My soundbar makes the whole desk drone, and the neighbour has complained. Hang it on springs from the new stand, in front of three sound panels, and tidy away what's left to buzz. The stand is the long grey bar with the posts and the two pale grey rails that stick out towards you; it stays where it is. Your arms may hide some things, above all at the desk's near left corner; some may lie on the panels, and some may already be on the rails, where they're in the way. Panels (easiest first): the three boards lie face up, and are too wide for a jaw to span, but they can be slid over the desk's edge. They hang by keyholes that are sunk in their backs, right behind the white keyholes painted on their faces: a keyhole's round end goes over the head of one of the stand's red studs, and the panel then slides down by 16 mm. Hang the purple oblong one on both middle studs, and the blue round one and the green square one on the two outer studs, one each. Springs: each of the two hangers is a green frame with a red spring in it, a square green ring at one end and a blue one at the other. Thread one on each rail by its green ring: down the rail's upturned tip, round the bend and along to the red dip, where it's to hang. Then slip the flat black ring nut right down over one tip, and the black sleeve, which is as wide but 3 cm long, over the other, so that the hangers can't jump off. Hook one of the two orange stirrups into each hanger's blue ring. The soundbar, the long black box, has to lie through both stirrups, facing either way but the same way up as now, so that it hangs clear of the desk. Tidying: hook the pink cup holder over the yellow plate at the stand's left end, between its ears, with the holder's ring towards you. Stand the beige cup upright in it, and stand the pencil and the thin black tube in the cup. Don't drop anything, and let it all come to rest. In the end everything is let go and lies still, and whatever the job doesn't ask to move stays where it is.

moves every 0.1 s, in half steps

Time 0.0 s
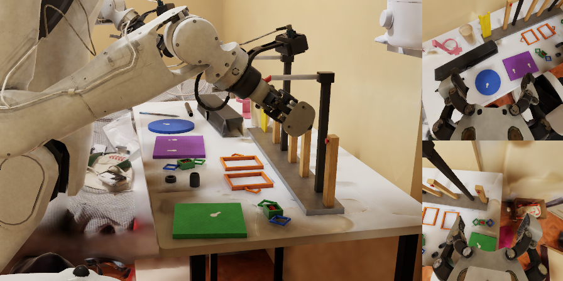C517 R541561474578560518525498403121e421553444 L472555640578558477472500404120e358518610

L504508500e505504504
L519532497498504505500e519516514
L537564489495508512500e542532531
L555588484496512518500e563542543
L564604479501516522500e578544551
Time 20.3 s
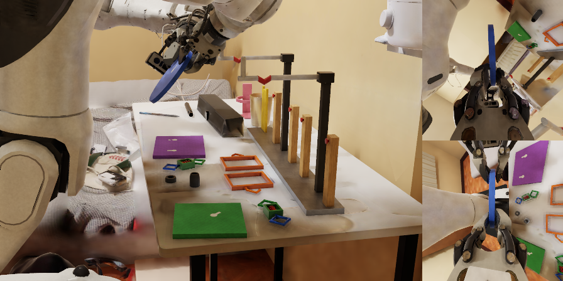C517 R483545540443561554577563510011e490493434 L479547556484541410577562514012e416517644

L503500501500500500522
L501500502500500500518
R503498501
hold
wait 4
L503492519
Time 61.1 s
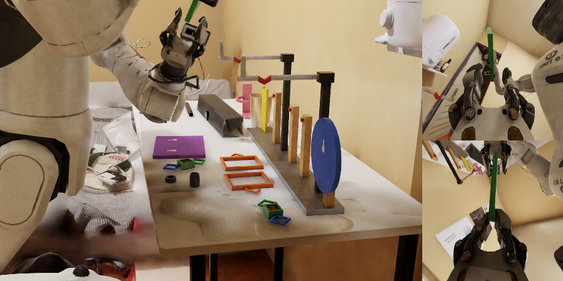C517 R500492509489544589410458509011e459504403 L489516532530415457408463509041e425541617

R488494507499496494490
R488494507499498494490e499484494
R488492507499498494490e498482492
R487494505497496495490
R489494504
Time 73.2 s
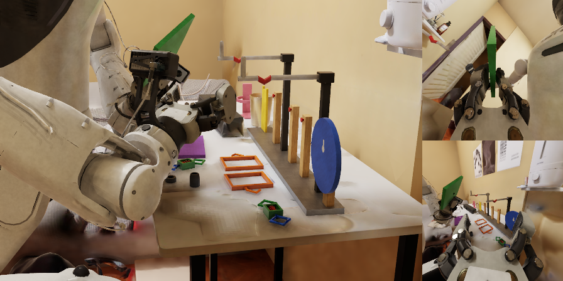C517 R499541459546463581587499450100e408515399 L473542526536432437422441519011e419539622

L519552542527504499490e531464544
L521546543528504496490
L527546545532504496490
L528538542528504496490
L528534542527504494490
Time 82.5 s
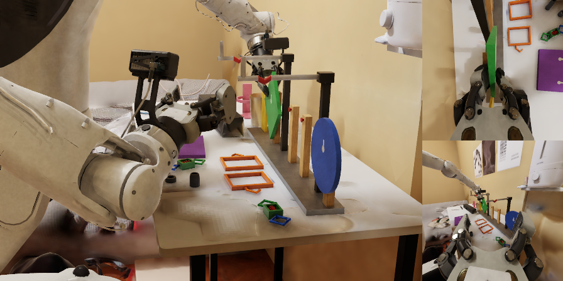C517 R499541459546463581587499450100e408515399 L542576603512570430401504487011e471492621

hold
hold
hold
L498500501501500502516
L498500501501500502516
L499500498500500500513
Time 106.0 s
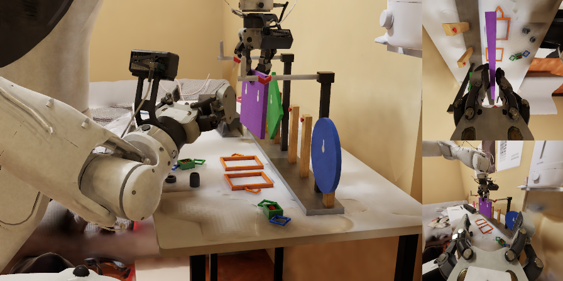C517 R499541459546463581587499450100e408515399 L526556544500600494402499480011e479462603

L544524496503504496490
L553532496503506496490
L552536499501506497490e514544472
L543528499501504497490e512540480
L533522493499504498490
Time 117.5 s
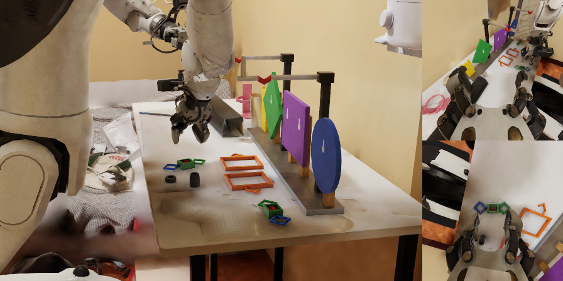C517 R484595556477589540587500550057e495487472 L491544627568523430428499430099e392476652

L495502503e508492502
hold
hold
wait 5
R497522504
R495538507
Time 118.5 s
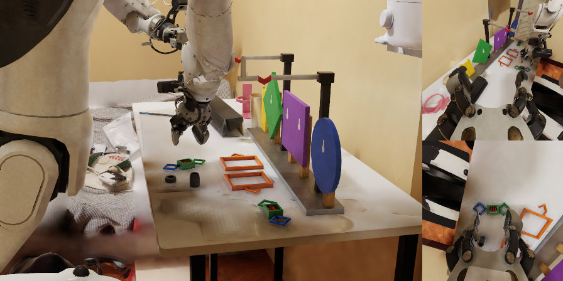C517 R483597557476588540587501550057e495488472 L490544628568523430429498430099e393475652

R495534503
R497528504
R500526504
R499526503
R501520502
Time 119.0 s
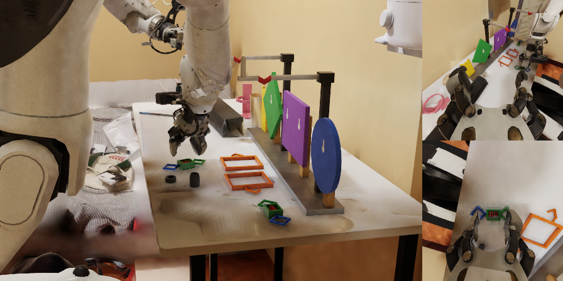C517 R482604558476588540587501550057e494493475 L490544628568523430429498430099e393475652

R501516502
R501516502
R501516502
R503516501
R503514501
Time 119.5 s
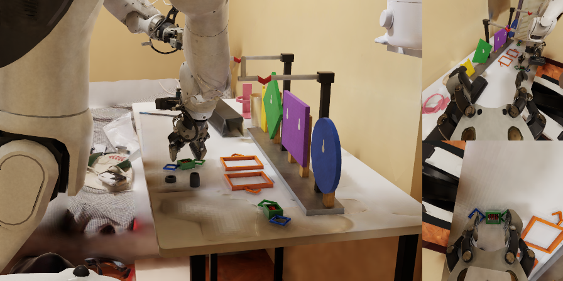C517 R482607558476588540587501550057e493496476 L490544628568523430429498430099e393475652

R502508499502500499460
R502504499502500499460
R502502499499500498460
R501502497499500498465
R501502497500500500465
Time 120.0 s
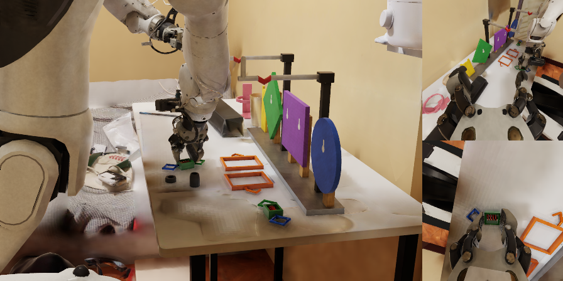C517 R482608559477588541587500550036e493496477 L490544628568523430429498430099e393475652

R501502497500500500465
R503502496
R504502498
R504502498
R504502498
R504502498
R504502498
R504502498
R504502498
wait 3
R501472497
R501444497
R502410517507506501490
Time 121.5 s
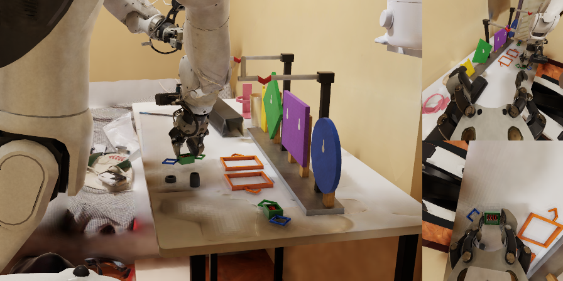C517 R482602558477589540587500549036e494492474 L490544628568523430429498430099e393475652

R506396531513512502490
R506388536516518505490
R509386536516522505490
R508384527514518501490
R509382520511516499490
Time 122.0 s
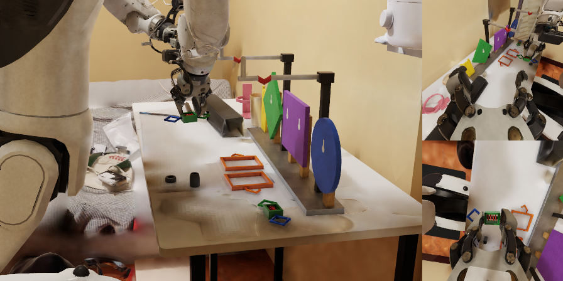C517 R485576565483583553594498533036e495478466 L490544628568523430429498430099e393475652

R510382510508512498490
R510382506507510496490
R513382499502510492490
R512380498500506491490
R516380500498506488490
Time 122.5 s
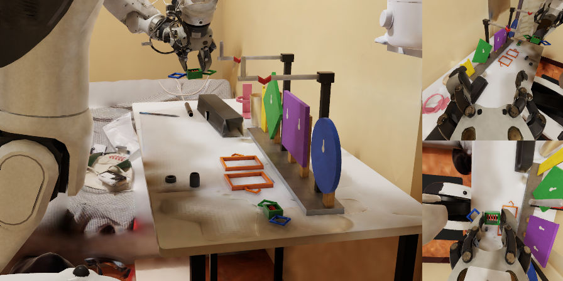C517 R489548564493583555597493524036e492463459 L490544628568523430429498430099e393475652

R520382503494506485490
R525400529493510479490
R531416556493514474490
R517454552495508482490
R505480538500504491490
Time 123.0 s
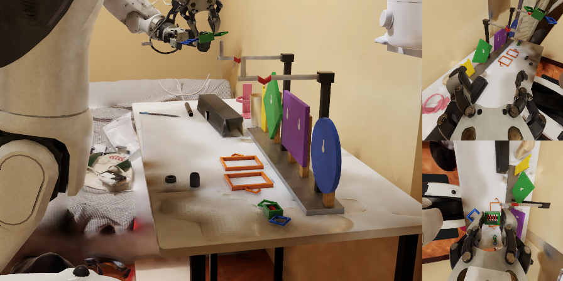C517 R496530572511586549596478515036e487450466 L490544628568523430429498430099e393475652

R502498524500504496490
R500500521500502496490
R499498519
R498498517501502497490
R500500516
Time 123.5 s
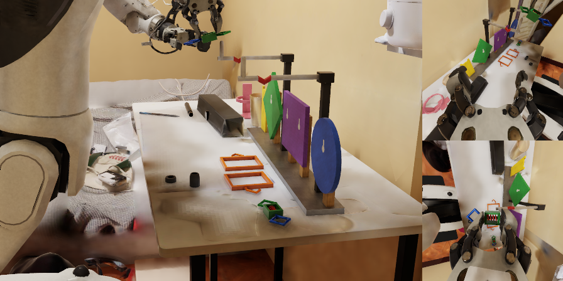C517 R497531576516586549596475512036e487450470 L490544628568523430429498430099e393475652

R497500515501502497490
R497498511
R494498506
R496496505
R496496505
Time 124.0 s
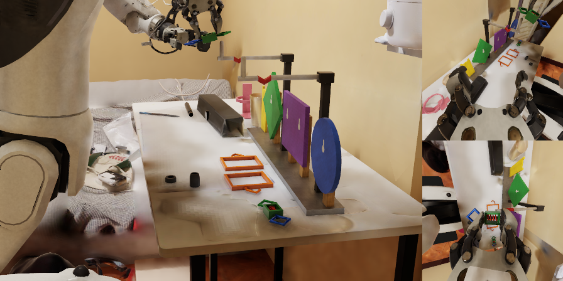C517 R498531577517586549596474511036e487450472 L490544628568523430429498430099e393475652

R495496503
R495496503
R495496503
R495496503
R495496503
R495496503
R495498503
R496500500
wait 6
R500516500503496501490
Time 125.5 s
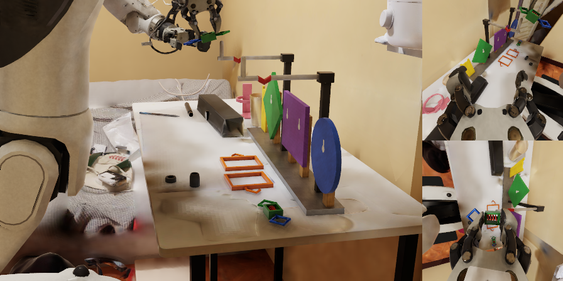C517 R497531578517585550596474512036e487450472 L490544628568523430429498430099e393475652

R500532500503494501490
R499544494501496502490
R495542496501496502490
R491540496
R491536496
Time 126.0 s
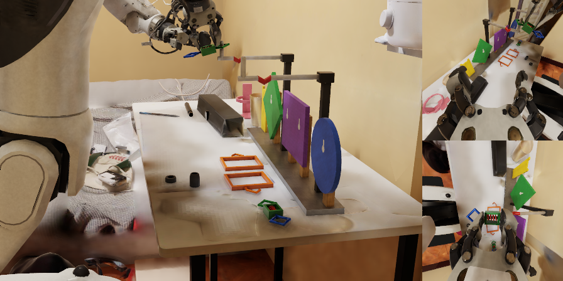C517 R497539577515584552596474514036e489454472 L490544628568523430429498430099e393475652

R490536499
R492534498
R493526499
R496518500498498496490
R497512499
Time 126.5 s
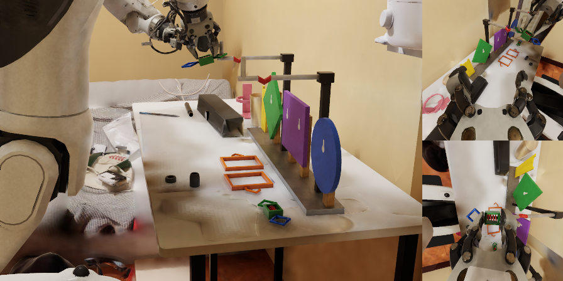C517 R495545577516584551595473515036e489456474 L490544628568523430429498430099e393475652

R497512499
R500510500499500494490
R500510500499500489490
R496510497499498489490
R496510497500498488490
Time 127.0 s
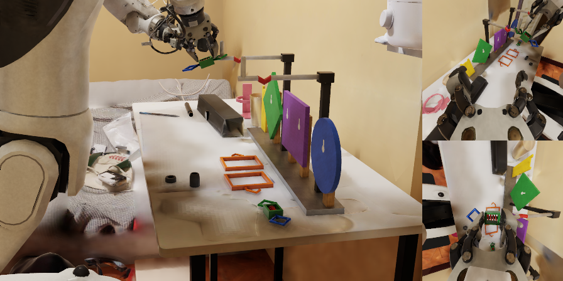C517 R496546577522583552593466514036e489456476 L490544628568523430429498430099e393475652

R498510496500500488490
R496510497500498491490
R496510497499498489490
R499510498499498489490
R498510496499496489490
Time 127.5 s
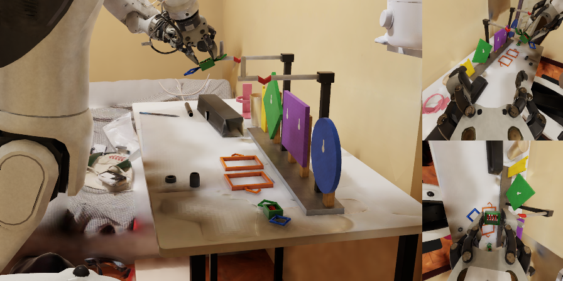C517 R496547577530580553589457515036e488455478 L490544628568523430429498430099e393475652

R500510496499496489490
R498510496498498488490
R499510498498498488490
R498510496499496489490
R500510496499496489490
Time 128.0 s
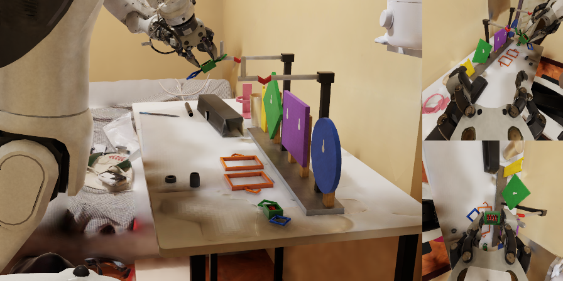C517 R496549577537576553584448516035e487454481 L490544628568523430429498430099e393475652

R500510496496496489490
R500510496496494489490
R502508495496494489490e501506506
R502508495496494489490e503508505
R501508497496494489490
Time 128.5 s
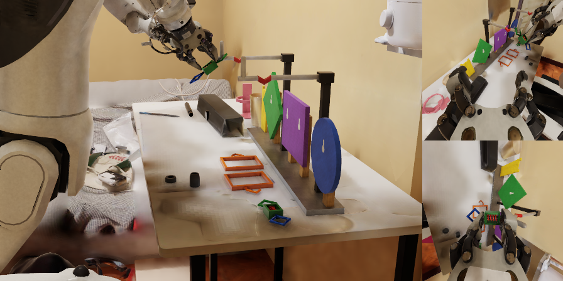C517 R497550576542573553577440521035e486454483 L490544628568523430429498430099e393475652

R501510497496492489490
R503508496498492488490
R502508495498494488490
R500508496495494487490
R500508496495492487490e503510505
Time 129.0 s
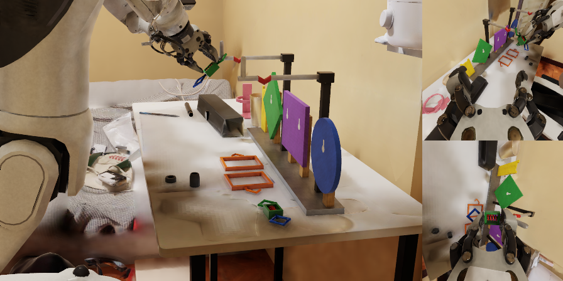C517 R498551576547569554569432527035e484453487 L490544628568523430429498430099e393475652

R503508496496492489490e507516501
R502510495497496490490
R504508495497494486490
R504508495498488483490
R506508494498488483490e504510500
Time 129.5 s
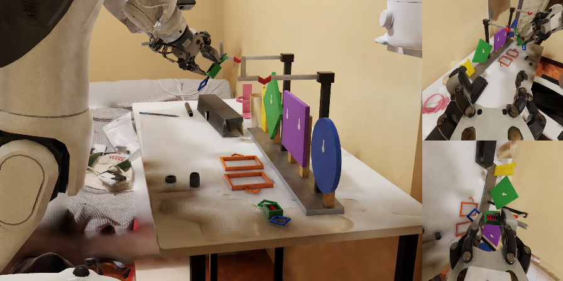C517 R499552575552564557557425533035e484454488 L490544628568523430429498430099e393475652

R506508494499490485490e508514498
R504510495498490488490
R506510494497490486490
R507506496498488483490
R506508494498488483490e507514501
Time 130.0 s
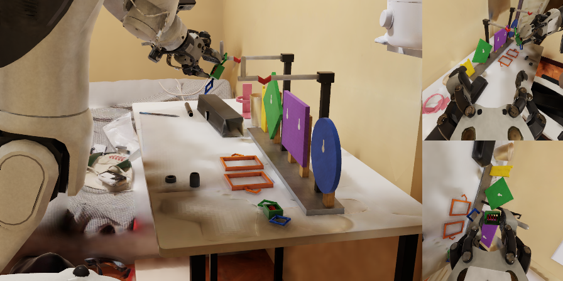C517 R501553575554558561545419538035e484455490 L490544628568523430429498430099e393475652

R506508494498490483490e511520496
R505512493497492486490
R510508497501488481490
R515508499505486477490e509524504
R517510498504488477490e514532497
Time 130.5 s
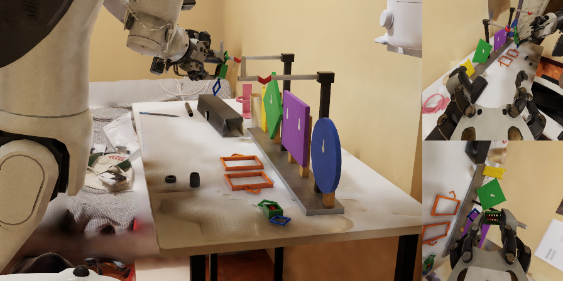C517 R503554575557546568523411540035e485459491 L490544628568523430429498430099e393475652

R517512498505492484490
R513506499504492486490
R512506498503492485490e512526493
R513506499504490482490e517536489
R514510497504494486490
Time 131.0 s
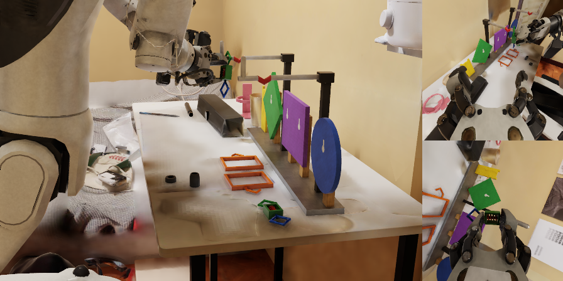C517 R506555575556535575507408538035e488465490 L490544628568523430429498430099e393475652

R508508498501498493490
R503504501e506510494
Re506508490
hold
hold
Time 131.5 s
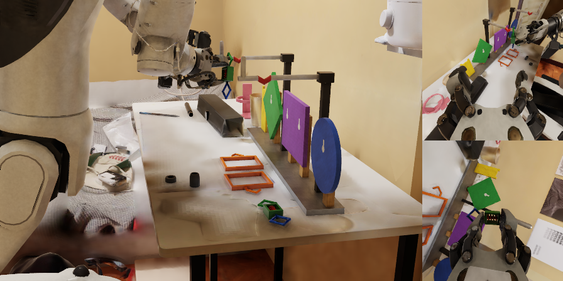C517 R507556575557534575505407538035e488468490 L490544628568523430429498430099e393475652

hold
R506498503510492490490
R511496508518486479490
R518504504519486476490e513554495
R517504506520486478490e519568480
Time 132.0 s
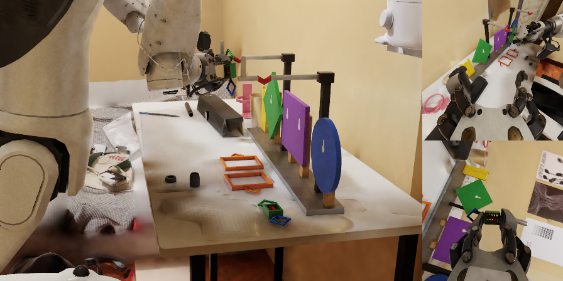C517 R509554577552515584488404525035e489474490 L490544628568523430429498430099e393475652

R527508503521498488490
R524512503517504498490
R516510505512504500490e513554470
R509506504507502501490e515546460
R512506500510508506490
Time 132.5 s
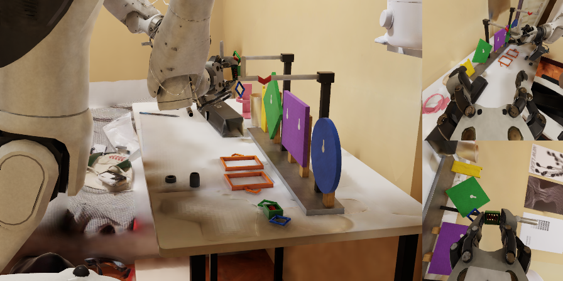C517 R514555577554504584485402514035e492486485 L490544628568523430429498430099e393475652

R508508507513510507490
R508510510515510506490e501562477
R505510509515510506490e501568468
R507508501508508507514
R501504502502502504512
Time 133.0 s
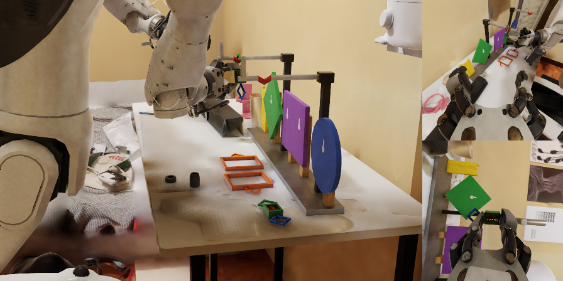C517 R515557579560498580490401505040e492497481 L490544628568523430429498430099e393475652

R500500500500500500510
hold
hold
hold
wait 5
R482502476
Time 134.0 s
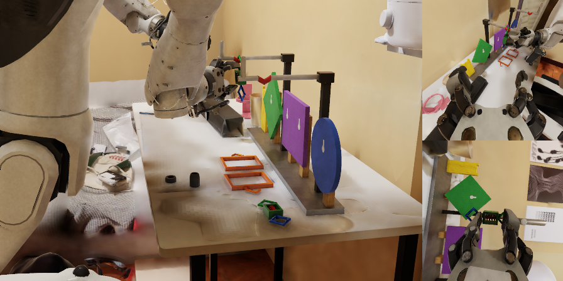C517 R515557578560498580490401505046e492498479 L490544628568523430429498430099e393475652

R465504453
R468506458e507522446
R482518455498504513500e504532429
R492532440498512526500
R489528451496508523500
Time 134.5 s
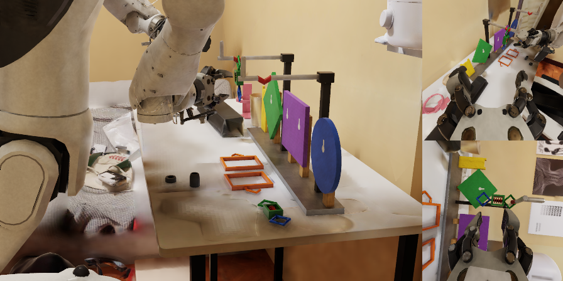C517 R510561566563505578499400507046e493501468 L490544628568523430429498430099e393475652

R499530457496510525509e498516442
R511540449494514531509e496520431
R509528463496510523506
R506524465496508523500
R511532453497512531500
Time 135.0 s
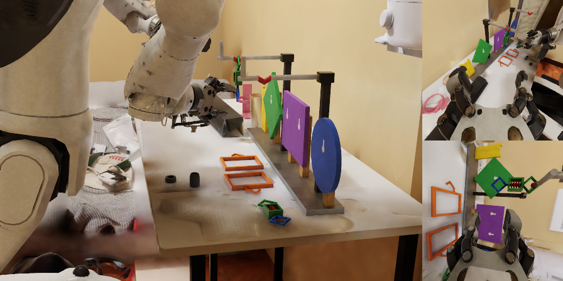C517 R511570555566524571523403511054e493503456 L490544628568523430429498430099e393475652

R511522462498510522500e492506452
R509518463497508520500e490506448
R510530451496510530500
R512522459496510523500
R513516461498508522500
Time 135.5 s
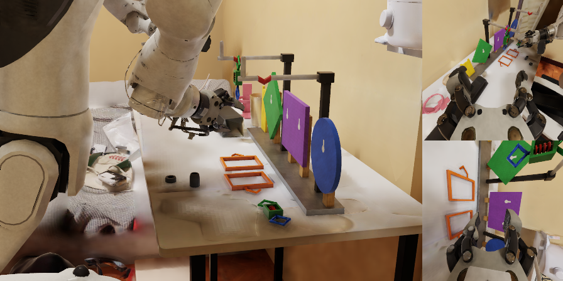C517 R514577544565541564544411512054e491503444 L490544628568523430429498430099e393475652

R511526450496510530500
R514518456495510521500
R514512458497508520500
R512522448498508529500
R518516454498508522500
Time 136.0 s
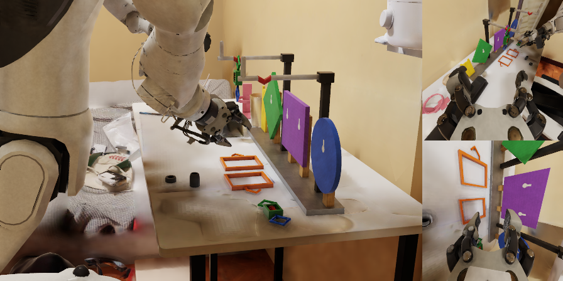C517 R516584532558558557564424511054e488499433 L490544628568523430429498430099e393475652

R518512454496508523500
R516518446495506528500
R520510453497506520500
R521512452495506521500
R521518443495506528500
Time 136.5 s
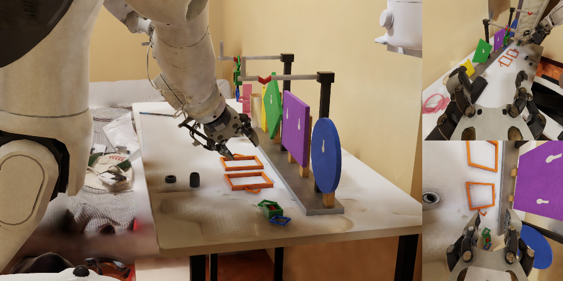C517 R518590519545573552580442512054e484495425 L490544628568523430429498430099e393475652

R525510450495508521500
R527508449496506523500
R521512443496502530500
R530508447495504521500
R528506451495502521500
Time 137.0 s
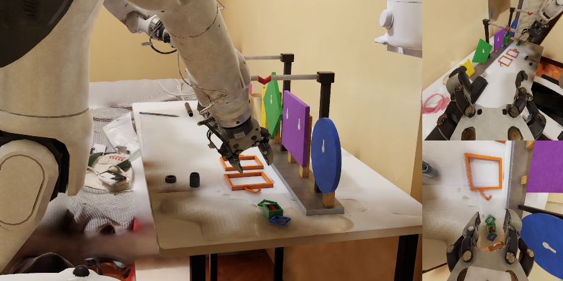C517 R522594506528584547592463512054e481491419 L490544628568523430429498430099e393475652

R523510442495500528500
R529506450494502519500
R528506455494500519500
R519506460496494523500
R527504458496496518500
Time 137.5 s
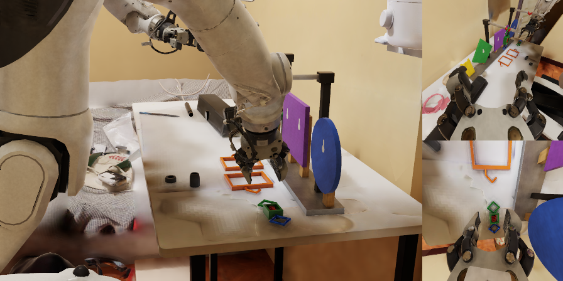C517 R526596494507590543597484517054e482489420 L490544628568523430429498430099e393475652

R520502473497498511500
R514502481497498511500
R509502484497498511500
R514502483498498508500
R508500486499498507500
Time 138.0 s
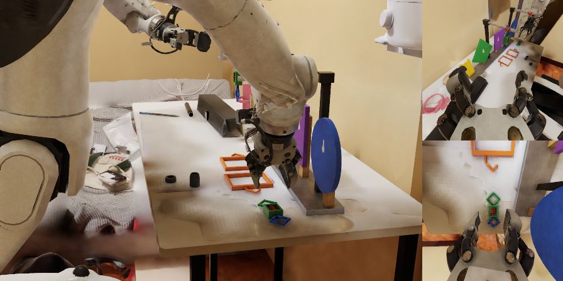C517 R529597488498591541598494519054e484489423 L490544628568523430429498430099e393475652

R508502486499498507500
R507502487498498508500
R508502489498498508500
R505500493500498504500
R504502495e509490513
